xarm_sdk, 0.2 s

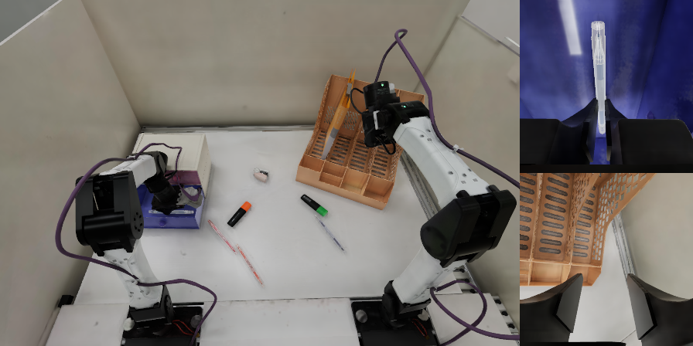R 416 -344 263, 58 -53 -61, -26 -84 48, 54. L 334 352 25, -1 -16 -99, -100 5 1, 10. Camera -124 53 795, 62 -2 -78, -3 -100 0
right.set_servo_cartesian([416.0, -344.0, 262.6, 141.9, -38.9, 8.8])
right.set_gripper_position(496)
left.set_servo_cartesian([333.6, 352.1, 24.6, 179.6, -9.4, -92.6])
left.set_gripper_position(91)

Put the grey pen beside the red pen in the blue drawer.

right.set_servo_cartesian([416.0, -344.0, 262.5, 141.9, -38.9, 8.7])
right.set_gripper_position(500)
left.set_servo_cartesian([331.8, 351.2, 25.6, 179.2, -9.6, -92.8])
left.set_gripper_position(0)
